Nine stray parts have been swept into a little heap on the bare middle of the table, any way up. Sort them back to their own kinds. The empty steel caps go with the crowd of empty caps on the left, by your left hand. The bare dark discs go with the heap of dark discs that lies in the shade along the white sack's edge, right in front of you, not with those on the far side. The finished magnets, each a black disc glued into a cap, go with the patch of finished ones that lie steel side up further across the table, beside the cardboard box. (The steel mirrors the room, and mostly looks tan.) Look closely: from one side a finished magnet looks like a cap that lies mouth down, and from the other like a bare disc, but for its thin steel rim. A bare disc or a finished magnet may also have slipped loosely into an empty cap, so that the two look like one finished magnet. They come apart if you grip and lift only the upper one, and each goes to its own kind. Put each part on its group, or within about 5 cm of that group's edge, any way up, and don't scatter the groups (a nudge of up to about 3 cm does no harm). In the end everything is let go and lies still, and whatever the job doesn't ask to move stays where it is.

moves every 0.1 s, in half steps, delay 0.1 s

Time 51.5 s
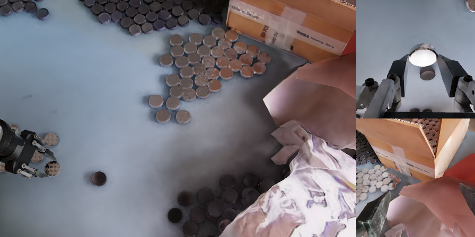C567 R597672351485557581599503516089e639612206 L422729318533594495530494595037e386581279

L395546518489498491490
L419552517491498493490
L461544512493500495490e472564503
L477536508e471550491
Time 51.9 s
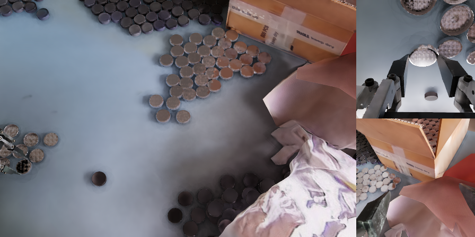C567 R597672351485557581599503516089e639612206 L406738320538592488530500595037e381591281

L497522508
L498512504
L498508502500498500514
L498504502500498500512e484514483
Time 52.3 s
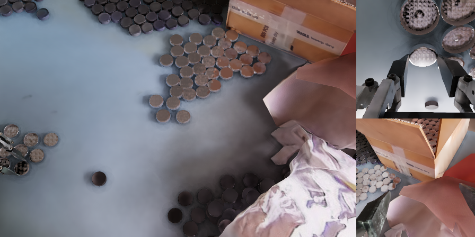C567 R597672351485557581599503516089e639612206 L405741320539591488530500595038e378597279

L500502502502498500509e484512483
L502502504
L502500504
hold
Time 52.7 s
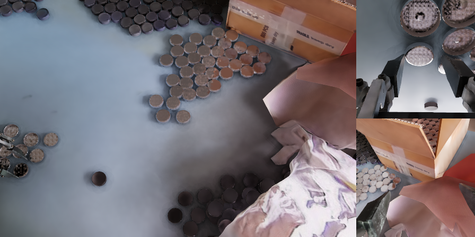C567 R597672351485557581599503516089e639612206 L405741321539591489530499596047e377598278

hold
hold
L500488500
L500474500
L526460498503500510500
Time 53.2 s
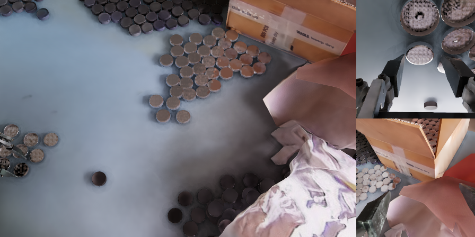C567 R597672351485557581599503516089e639612206 L405739321539591489529499596047e377595277

L552454495506500518500
L595460485506504520500e526440498
L613476480506504522500
L626486472506506520500
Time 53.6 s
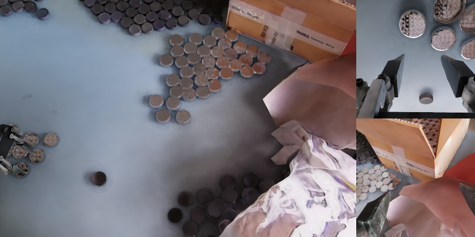C567 R597672351485557581599503516089e639612206 L418733320524597494528499596047e382587278

L626492472506506522500
L624502471504504522500
L624508469504504522500
L606512474504504518500
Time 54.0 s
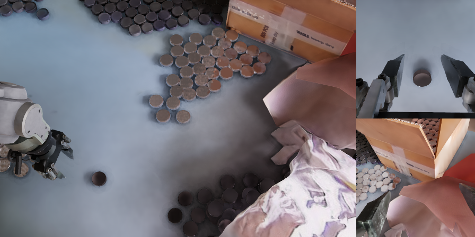C567 R597672351485557581599503516089e639612206 L441732317506600499528499596047e394582289

L590512476503506516500
L549508485501504510500
L521504490e526498516
Le508494503
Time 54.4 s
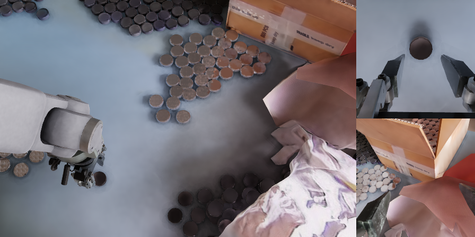C567 R597672351485557581599503516089e639612206 L452734314499600500530500595047e405583298

hold
hold
hold
L500518502
L500536502
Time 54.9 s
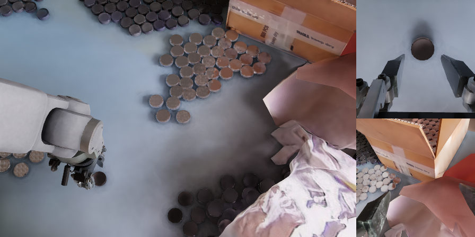C567 R597672351485557581599503516089e639612206 L452735315499600501530500595047e406584300

L500538496
L502528496e526512520
L502518498e528502516
L496512498
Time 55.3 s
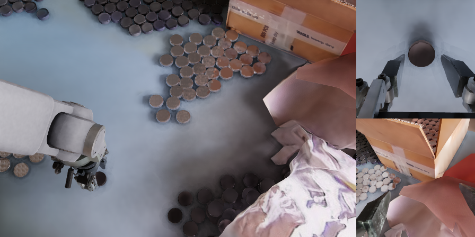C567 R597672351485557581599503516089e639612206 L453741315499600501530500595047e409587302

L496506496500500502480
L500502498500500502480
L500502496498500500485
L502502496498500500495
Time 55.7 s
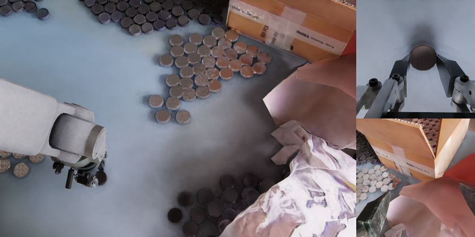C567 R597672351485557581599503516089e639612206 L452741315499600501530500595033e410587303

L500502496500500500495
L500502496500500500495
L500492496500500500505
L500484498
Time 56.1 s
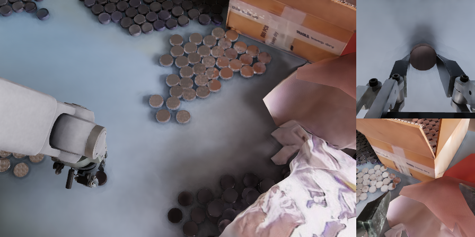C567 R597672351485557581599503516089e639612206 L452741314499600501530500595033e410586302

L506458499
L510440503
L528440503e522446480
L543450504e535454491
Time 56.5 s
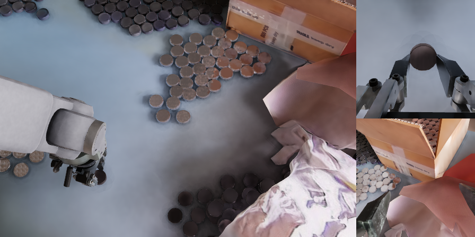C567 R597672351485557581599503516089e639612206 L454732313498600500529501596033e411580300

L531470505
L509488505
hold
hold
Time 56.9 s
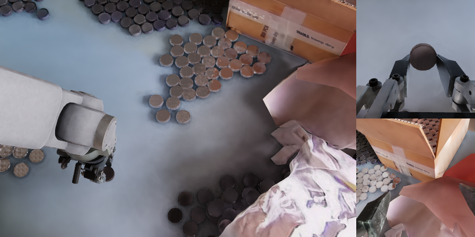C567 R597672351485557581599503516089e639612206 L458729314499600501530500595033e415577300

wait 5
L530500499500482500500
L560500497500464500500
L574500497500454498500e539516527
L568502498500448498500e544510524
L559502505502448500500
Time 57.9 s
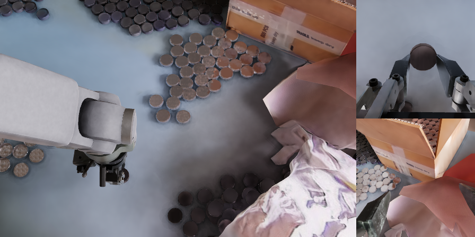C567 R597672351485557581599503516089e639612206 L470728313498600500496500600033e419580303

L558504501502446500500
L562504500502446500500e558502519
L562504498502448498500e580486517
L557504507504448500500
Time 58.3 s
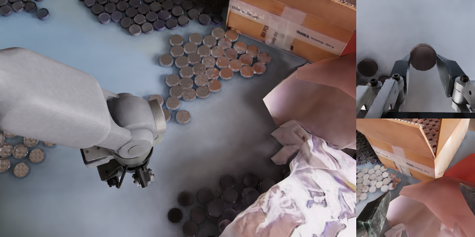C567 R597672351485557581599503516089e639612206 L482729311499600499457500590033e428582307

L553506507502446502500
L561508505502446500500
L561510505504446500500
L558514503502446500500e510550525
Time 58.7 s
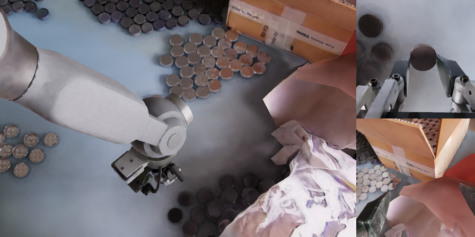C567 R597672351485557581599503516089e639612206 L493730312498600500424499565033e438584310

L558516501502446498500e495566529
L564530496500450496500
L564540496500456498500
L542540500500474500500e504578526
